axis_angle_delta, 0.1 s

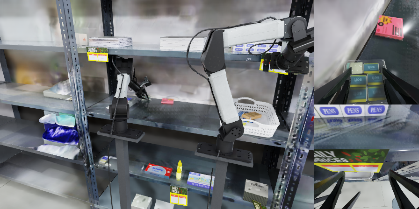R 195 -399 319, 83 1 -55, 1 -100 0, 98. L 535 331 14, 35 -62 -70, -87 -49 -1, 64. Camera -729 -228 473, 88 33 -35, 36 -93 1

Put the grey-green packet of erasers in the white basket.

right position: 0.0 0.0 0.0
left position: -0.4 0.8 2.2; rotation: -0.65 -0.73 -0.21 2.4; gripper: 2.3
